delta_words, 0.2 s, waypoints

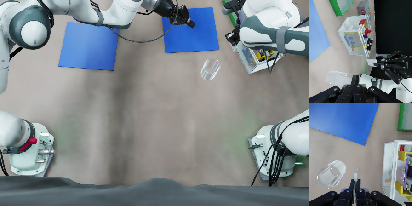R 339 941 549, -2 100 1, 93 1 38, 6. L 164 945 639, 87 36 -34, 34 -93 -12, 0. Camera 1146, 1 96 29, 100 -1 0

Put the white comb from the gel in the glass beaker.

R left 38 down 11 near 25 tipnear 1 cw 2 tipright 1 close 5 L right 0 open 1
